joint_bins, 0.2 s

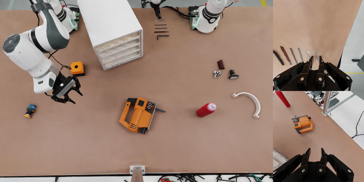R joints 4 12 15 -114 14 145 -44, 630 -281 257, 23 30 -93, 79 -61 0, 45. L joints -61 19 -40 -147 14 140 -25, -100 191 23, -1 34 -94, -100 -2 0, 27. Camera 868 15 1010, -34 -1 -94, 1 100 -1

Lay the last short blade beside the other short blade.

128 128 128 128 128 128 128 129 138 110 116 125 110 118 143 77
